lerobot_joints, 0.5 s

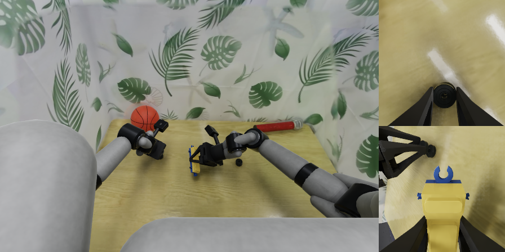R joints -14 25 -35 -90 72 52 -2, 464 33 72, 13 77 -63, 26 -64 -72, 30. L joints -9 35 -24 -100 24 55 -9, 530 178 38, 42 -23 -88, -49 -87 -1, 26. Torso joints 686. Base. Camera 63 59 666, 70 -1 -72, 0 -100 1
{"right_j1.pos": -13.8, "right_j2.pos": 24.8, "right_j3.pos": -35.0, "right_j4.pos": -90.2, "right_j5.pos": 72.1, "right_j6.pos": 52.0, "right_j7.pos": -1.7, "right_grip.pos": 34, "left_j1.pos": -8.9, "left_j2.pos": 35.2, "left_j3.pos": -24.5, "left_j4.pos": -100.5, "left_j5.pos": 23.8, "left_j6.pos": 54.7, "left_j7.pos": -9.1, "left_grip.pos": 29, "t1.pos": 686.4, "forward.pos": 0.0, "left.pos": 0.0, "turn_left.pos": 0.0}

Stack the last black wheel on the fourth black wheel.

{"right_j1.pos": -23.4, "right_j2.pos": 22.7, "right_j3.pos": -41.8, "right_j4.pos": -85.8, "right_j5.pos": 61.5, "right_j6.pos": 60.4, "right_j7.pos": -1.4, "right_grip.pos": 10, "left_j1.pos": -8.8, "left_j2.pos": 34.8, "left_j3.pos": -24.7, "left_j4.pos": -99.4, "left_j5.pos": 23.3, "left_j6.pos": 54.0, "left_j7.pos": -9.4, "left_grip.pos": 11, "t1.pos": 686.4, "forward.pos": 0.0, "left.pos": 0.0, "turn_left.pos": 0.0}
